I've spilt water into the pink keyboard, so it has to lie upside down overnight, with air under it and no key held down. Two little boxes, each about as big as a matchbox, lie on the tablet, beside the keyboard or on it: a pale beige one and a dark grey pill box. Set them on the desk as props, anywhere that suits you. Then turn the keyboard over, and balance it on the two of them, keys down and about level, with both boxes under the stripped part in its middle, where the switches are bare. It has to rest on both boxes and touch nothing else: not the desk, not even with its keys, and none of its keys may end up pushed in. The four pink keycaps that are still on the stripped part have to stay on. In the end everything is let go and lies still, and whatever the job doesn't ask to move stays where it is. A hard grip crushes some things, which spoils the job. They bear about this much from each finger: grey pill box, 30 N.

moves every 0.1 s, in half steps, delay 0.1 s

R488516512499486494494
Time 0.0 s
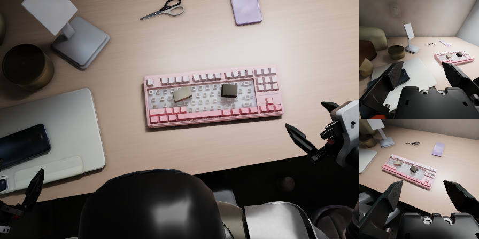C577 R564633277459558571587502549083e574626211 L429635255525526593597489477082e454642193

R474530524497474488494
R456550541494452478487
R444564554493440472490
R437576559492432469485
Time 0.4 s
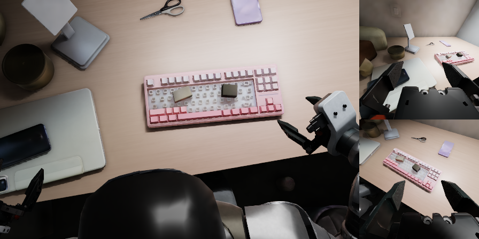C577 R559639282452563561577497564071e576625216 L429635255525526593597489477082e454642193

R437580557492432469490
R438582555492432469485
R438584552490432469490
R443582547490436469487
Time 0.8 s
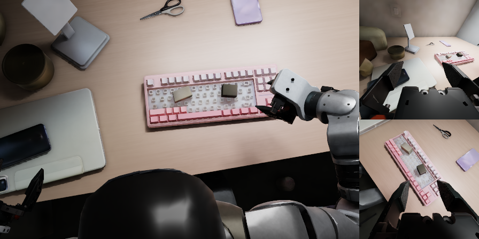C577 R548651293444574537544489589052e579622232 L429635255525526593597489477082e454642193

R451580541488440470492
R465566528491456476495
R475552521491470482500
R489528510497484490500
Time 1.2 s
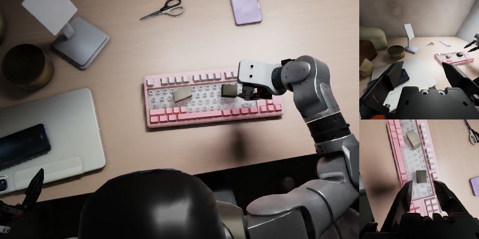C577 R539663301448584515513490599042e574622249 L429635255525526593597489477082e454642193

R494506510502492495500
R496492506
R495488507
R494486510
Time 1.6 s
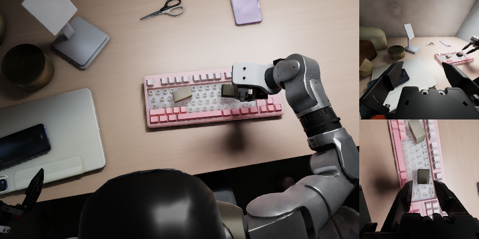C577 R539667301451586511508492599042e572623252 L429635255525526593597489477082e454642193

R494486510
R495486509
R496490506
R500494504
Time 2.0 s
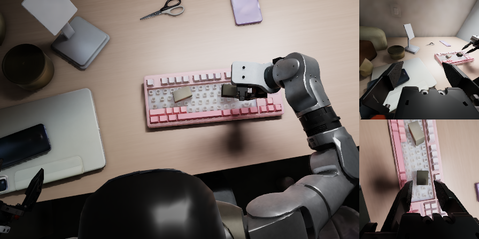C577 R538666301450586512507490599042e572623252 L429635255525526593597489477082e454642193

R502496504
hold
hold
Re512472506
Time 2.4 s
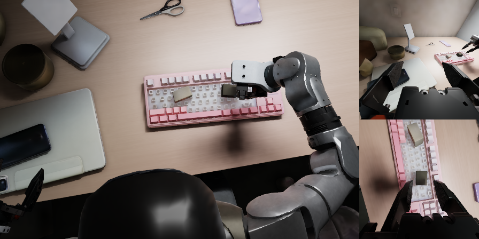C577 R538665302450586513507490599042e572622252 L429635255525526593597489477082e454642193

Re519446511
R497504495e519426517
R492512488494500505500e510426520
R502510490495502503500e505438515
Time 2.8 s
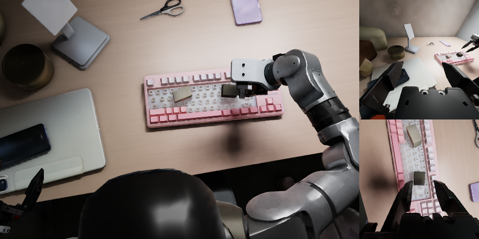C577 R537664303450586513505488599042e574615254 L429635255525526593597489477082e454642193

R511508495496506502500
R517502503500510500500
R515492513504510500500
R511492510504506498500
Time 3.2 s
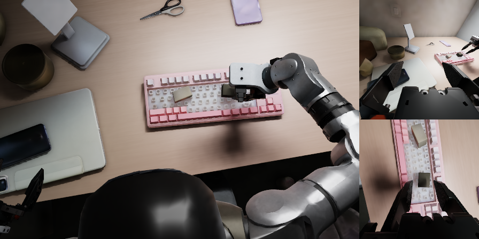C577 R537666301449586510505491599042e574610256 L429635255525526593597489477082e454642193

R506494508
R504498503
hold
hold
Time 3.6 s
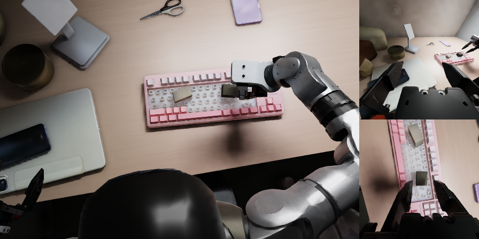C577 R538665302450586512507490599042e575608256 L429635255525526593597489477082e454642193

hold
hold
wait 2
R494530501501504502500
R487558502502506504500
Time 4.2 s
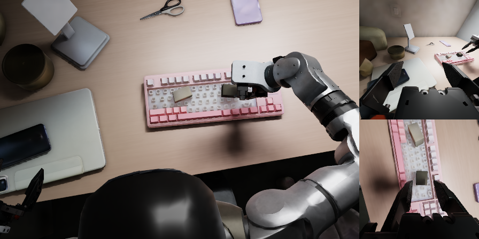C577 R538666302450586512507490599042e574609256 L429635255525526593597489477082e454642193

R485568501
R491562500
R497538499501500497494
R501522497498500496494
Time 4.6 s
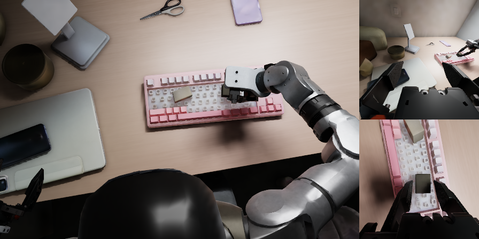C577 R536675303448584515510489599040e572614258 L429635255525526593597489477082e454642193

R502510495499498498487
R501508493497498499487
R497506495500498500487
R497506495497498499489
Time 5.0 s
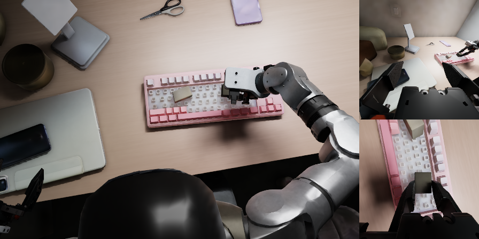C577 R536676303449585515510488599030e572615258 L429635255525526593597489477082e454642193

R497504495497498499494
R498504496497500499494
R498494496500500500494
R498484496500500500504
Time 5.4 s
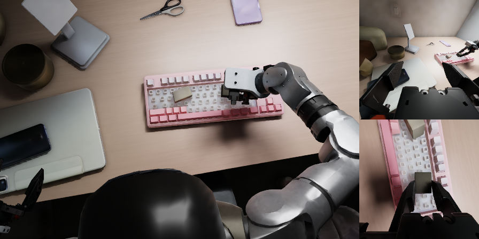C577 R536676303449585515509488599030e572615258 L429635255525526593597489477082e454642193

R498464496
R503448501
R498456505
R494472505
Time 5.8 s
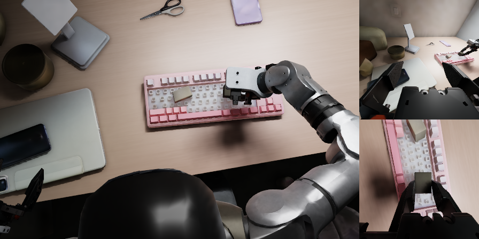C577 R537672302450586514509489599030e573612257 L429635255525526593597489477082e454642193

R496486506
R499488507
R500488509
R500488509
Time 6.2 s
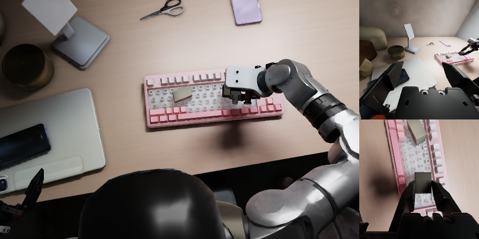C577 R536671301450585513509490599030e574611257 L429635255525526593597489477082e454642193

R501492506
R500494504
R501496502
hold
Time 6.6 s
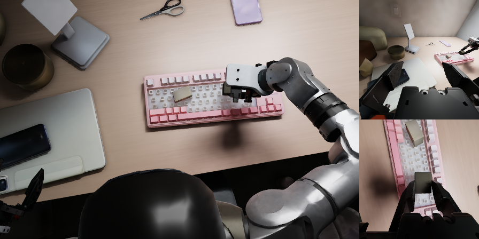C577 R536669302449585514509489599030e574611257 L429635255525526593597489477082e454642193

hold
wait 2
R483500479497498499500
R468502458496494500500
R442504421492490497500
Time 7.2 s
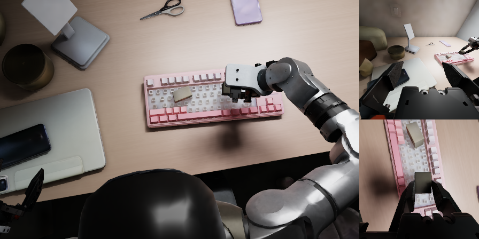C577 R534669301449585514508488599030e574610256 L429635255525526593597489477082e454642193

R425506394488488497500
R412506378488484497500
R412508374486484498500
R415520374487484495500
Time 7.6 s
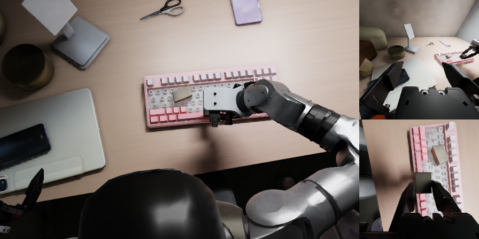C577 R521668285449585507501492600030e575610256 L429635255525526593597489477082e454642193

R416530376485484496500
R445554413491488495500
R474574446493492495500
R495576476497498495500
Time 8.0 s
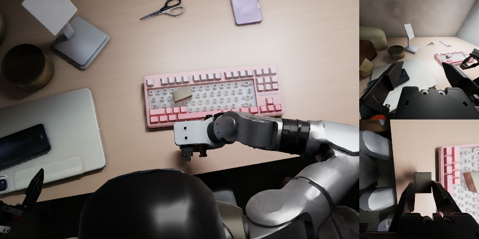C577 R508673268449586497493499600030e571617258 L429635255525526593597489477082e454642193

R501564488
R502538490
R500520491
R497508488
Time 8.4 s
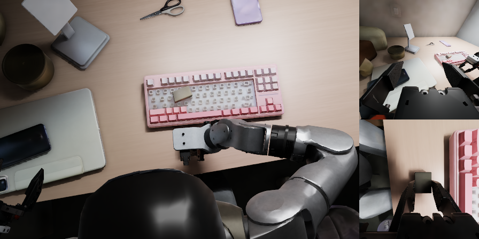C577 R508682267450587497493499600030e569622257 L429635255525526593597489477082e454642193

R498508487
R498508487
R498508487
R500508487
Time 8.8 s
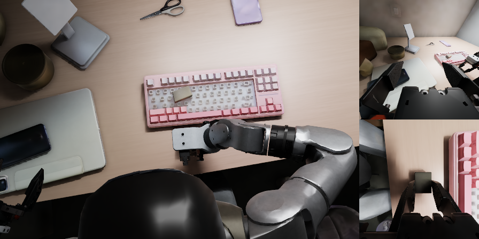C577 R508682268450586498493499600030e568622257 L429635255525526593597489477082e454642193

R501506488
R503506488
R501506488497498499514
R501506488497498499509
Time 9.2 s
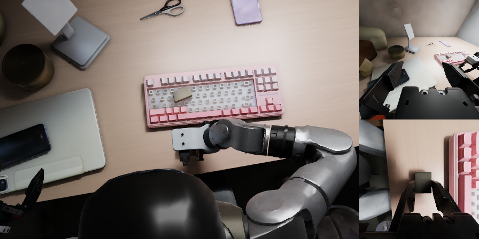C577 R508682267450586498493499600032e568622257 L429635255525526593597489477082e454642193

R500504491497498499505
hold
hold
hold
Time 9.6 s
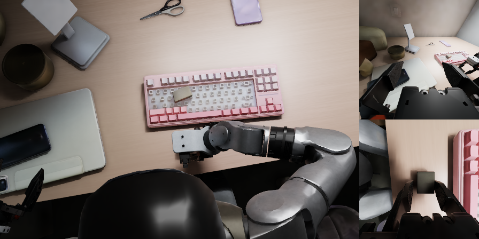C577 R508683266450587496492500600039e568622257 L429635255525526593597489477082e454642193

R503480501
R504458500
R503432510502514504500
R502418519503526505500
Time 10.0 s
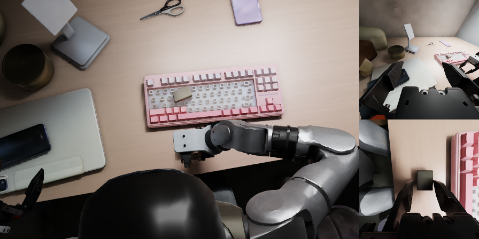C577 R509679266451587496493500600039e569621257 L429635255525526593597489477082e454642193

R500426533505546506508
R500440538506560508508
R497456548504568509511
R497464557505568511507
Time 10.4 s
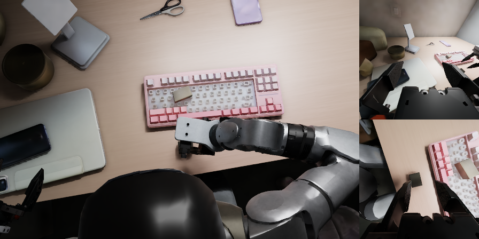C577 R509669272449585514521497598048e571619256 L429635255525526593597489477082e454642193

R496476564507570510510
R499486567506572508507
R498492565506572508510
R502494568504572509507
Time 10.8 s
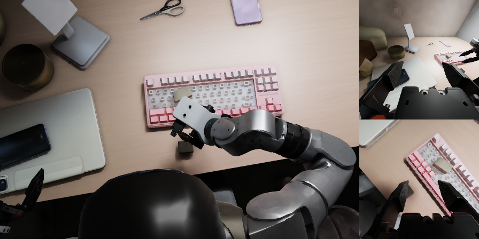C577 R507665282455581538558495581060e568625255 L429635255525526593597489477082e454642193

R501496566505572511509
R502496568506572508506
R502496559505560506500
R503498552503546505500
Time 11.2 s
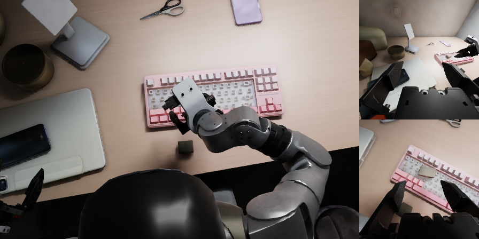C577 R506664293470577556586496551070e562632255 L429635255525526593597489477082e454642193

R504496536504526503500
R502496519503512501500
R503494510
R498494505
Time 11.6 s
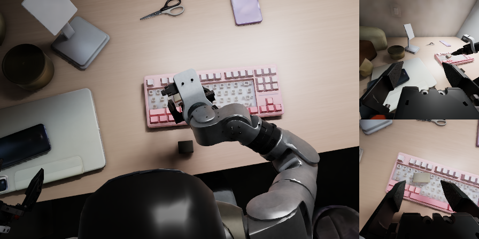C577 R507665298478577560593497538070e558634255 L429635255525526593597489477082e454642193

R498494505
R495494504
R497496504
hold
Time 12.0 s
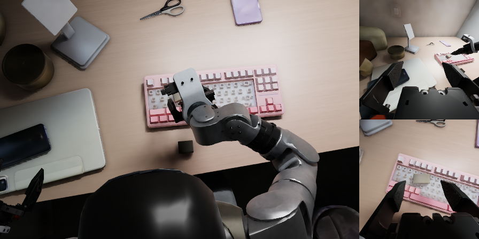C577 R507664298478576561593497537070e558634256 L429635255525526593597489477082e454642193

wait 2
R495520509498502501500
R490540516497504499500
R489552519
R493552519499504498500
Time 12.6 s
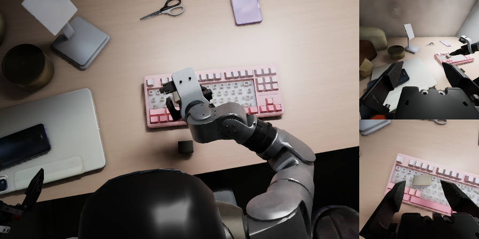C577 R506668300479577561593497536070e557635256 L429635255525526593597489477082e454642193

R496542515
R496536511
R498522505500500500494
R501510502500500500494
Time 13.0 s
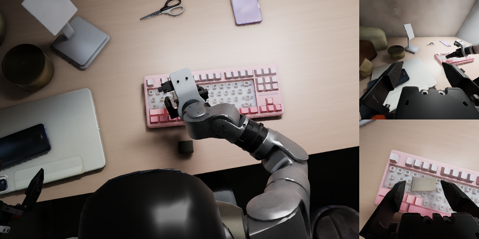C577 R505675302480577561594497534069e554636256 L429635255525526593597489477082e454642193

R499504498498500501487
R498502496498498501487
R498502496498500501487
R498502496498498501487
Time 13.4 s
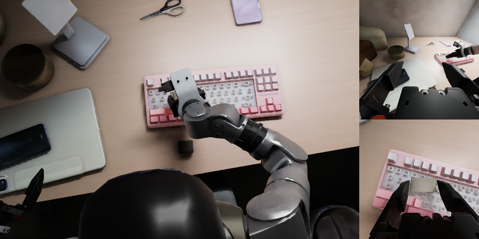C577 R505676303480577561594497534053e554637255 L429635255525526593597489477082e454642193

R499500498500500500487
R499500498500500500489
R501500497500500500494
R499502498498500501494
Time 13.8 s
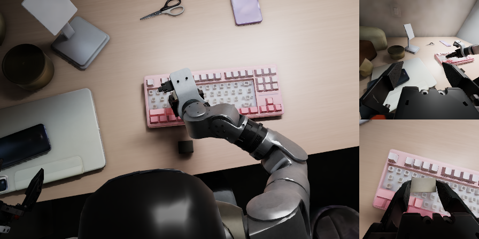C577 R505676303480577561594497534049e554637255 L429635255525526593597489477082e454642193

R499492498500500500494
R500482500500500500504
R499462498
R501446502
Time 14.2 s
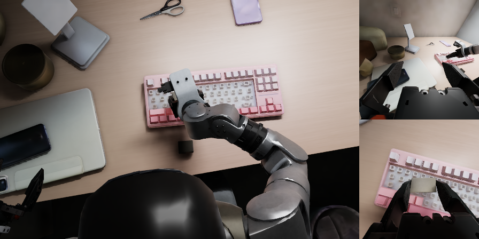C577 R505675302480577560594497535049e554636256 L429635255525526593597489477082e454642193

R499458503
R499478503
R500492504
R500492504
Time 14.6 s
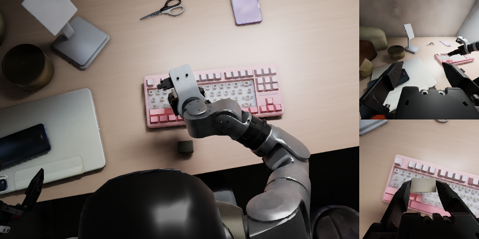C577 R505669302480577560594497535049e555635257 L429635255525526593597489477082e454642193

R500492504
R500496504
hold
hold
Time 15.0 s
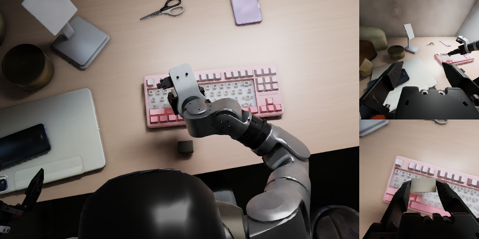C577 R504669302480577561594497535049e555635257 L429635255525526593597489477082e454642193

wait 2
R517500485499482498500
R533500471499464498500
R549500450496444497500
R547500435495432498500
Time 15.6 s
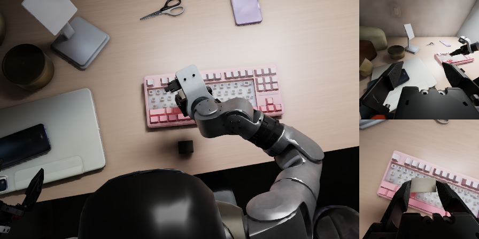C577 R509669300474578557589496546049e562631256 L429635255525526593597489477082e454642193

R553498430496426497500
R550498429496424497500
R550496434497426499500
R551496435498424501500
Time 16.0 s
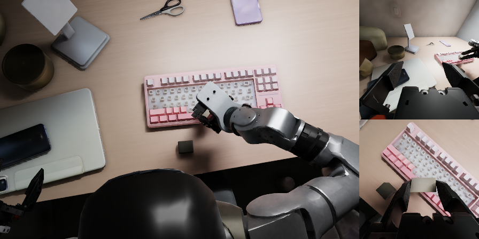C577 R521669288456581539562496578049e576617249 L429635255525526593597489477082e454642193

R552500433496424500500
R557500435497424499500
R557516439496424497500
R558534441496424497500
